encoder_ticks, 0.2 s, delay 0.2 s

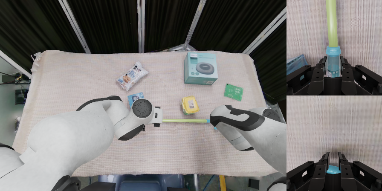R joints -9 18 -7 -145 30 170 -4, 454 -414 28, 15 1 -99, -99 -6 -15, 18. L joints -13 21 -12 -140 26 164 -4, 441 16 25, 10 0 -100, -100 0 -10, 25. Camera 254 2 867, 36 3 -93, 7 -100 0
1943,2258,1965,402,2393,3977,2007,18,1900,2289,1907,460,2344,3915,2000,25

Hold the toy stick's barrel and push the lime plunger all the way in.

2003,2226,1975,347,2399,4011,2066,18,1895,2283,1907,451,2347,3919,1991,0
